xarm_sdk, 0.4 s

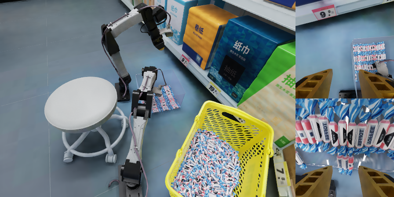R 139 187 38, -16 9 -98, 6 -99 -10, 42. L 271 366 311, 44 -3 -90, -3 -100 2, 42. Camera 38 -500 821, 11 65 -75, 99 -17 0
right.set_servo_cartesian([138.9, 186.7, 38.2, -174.2, 9.1, 4.2])
right.set_gripper_position(384)
left.set_servo_cartesian([270.9, 366.1, 311.3, 178.6, -26.2, -1.2])
left.set_gripper_position(379)

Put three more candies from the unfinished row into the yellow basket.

right.set_servo_cartesian([134.0, 186.8, 30.1, -175.1, 9.6, 4.3])
right.set_gripper_position(389)
left.set_servo_cartesian([269.8, 365.6, 312.0, 178.7, -26.4, -1.2])
left.set_gripper_position(383)
